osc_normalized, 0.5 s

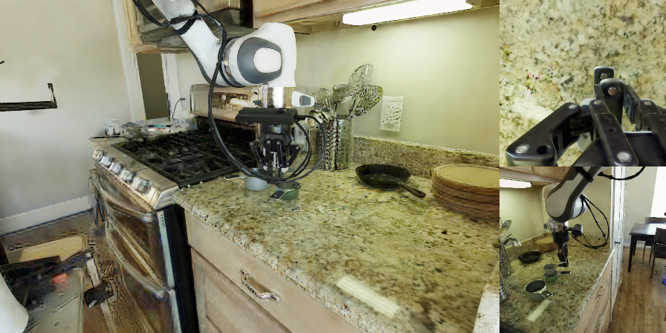R 595 74 90, -4 -3 -100, -57 82 0, 25. Camera 216 -484 341, 46 83 -32, 87 -49 -4

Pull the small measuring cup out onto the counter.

[0.014, -0.078, -0.002, 0.000, 0.000, 0.000, 1.00]
